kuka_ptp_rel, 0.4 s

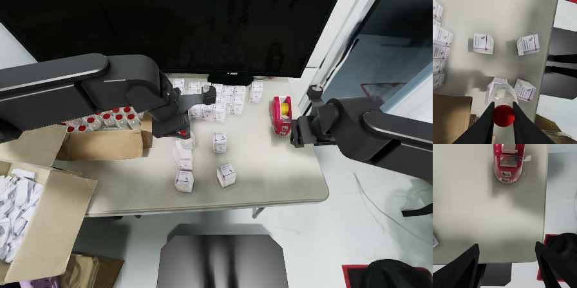R joints -44 46 76 -117 -60 -64 68, 485 -213 149, 26 1 -97, 7 -100 1, 65. L joints 63 -42 -83 109 66 -13 -69, 473 99 207, 5 -28 -96, -98 -17 0, 21. Torso joints 40. Base. Camera 220 25 591, 49 0 -87, -1 -100 0

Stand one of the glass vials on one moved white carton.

R: GRIP(67.0)
L: PTP_REL {A1 -3.68, A2 5.26, A3 -1.51, A4 5.75, A5 -3.98, A6 10.58, A7 -2.23}
L: GRIP(16.7)
